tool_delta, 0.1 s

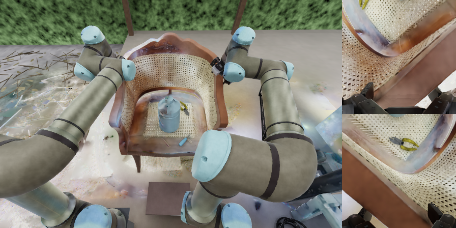R 266 530 716, -3 91 42, -59 -35 72, 88. L -285 529 726, 4 91 41, -60 35 -71, 88. Camera 930, 0 76 65, 100 0 0

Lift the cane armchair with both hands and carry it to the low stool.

R498502495499500502474 L498498497501499498474
